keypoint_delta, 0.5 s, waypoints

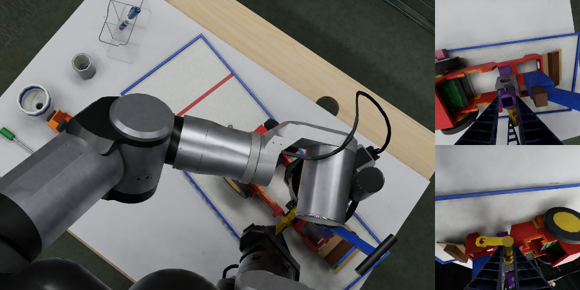R 106 1124 115, 15 88 45, -66 -25 71, 16. L 161 1090 167, 9 99 5, 54 -1 -84, 27. Camera 1197, 0 97 24, 100 0 0

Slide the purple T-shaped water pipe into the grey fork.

R511499511490497512511505489 L500500501486500522515500477
